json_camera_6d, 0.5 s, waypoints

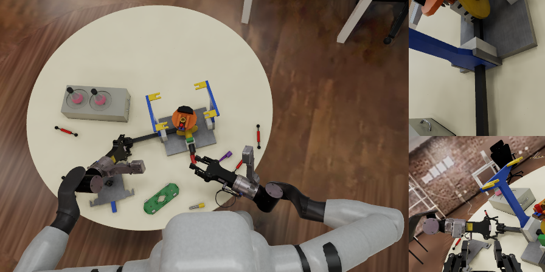R -24 89 1012, -89 -43 13, 36 -52 77, 36. L -298 29 1210, 33 -49 81, 20 87 44, 25. Camera 1176, -2 -33 -94
{"right": {"position": [-0.024, 0.089, 1.012], "rotation": [0.266, -0.738, -0.621, 0.360, -0.521, 0.774], "gripper": 0.036}, "left": {"position": [-0.298, 0.029, 1.210], "rotation": [0.923, -0.018, -0.385, 0.201, 0.874, 0.442], "gripper": 0.025}}

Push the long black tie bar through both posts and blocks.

{"right": {"position": [-0.024, 0.089, 1.012], "rotation": [0.266, -0.738, -0.621, 0.360, -0.521, 0.774], "gripper": 0.036}, "left": {"position": [-0.276, 0.023, 1.211], "rotation": [0.921, -0.014, -0.389, 0.199, 0.875, 0.440], "gripper": 0.000}}
